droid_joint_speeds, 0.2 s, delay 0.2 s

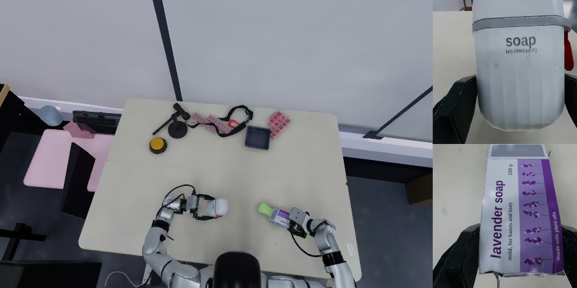R joints -5 -81 2 -14 28 36 62, 226 -244 63, 19 42 -89, 89 -45 -2, 58. L joints -35 51 -41 28 -53 -22 -77, 260 79 79, -3 -99 -14, -100 2 2, 67. Camera 71 57 1116, 42 2 -91, 6 -100 0

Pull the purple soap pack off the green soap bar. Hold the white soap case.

[0.27, 0.41, -0.35, 0.48, 0.03, -0.39, -0.04, 0.79, 0.00, 0.00, 0.00, 0.00, 0.00, 0.00, 0.00, 0.68]
